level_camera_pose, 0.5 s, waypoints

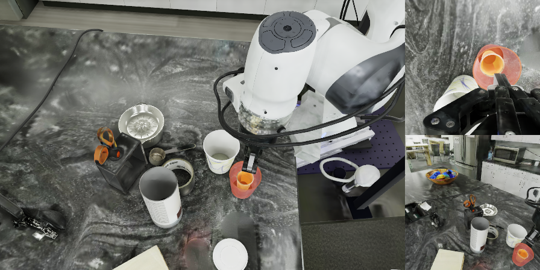R 104 585 316, 0 100 0, -28 0 -96, 0. Camera 722, 0 83 55, 100 0 0
R526646329500600500472500404000

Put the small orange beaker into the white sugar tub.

R526654329501600500473500404000
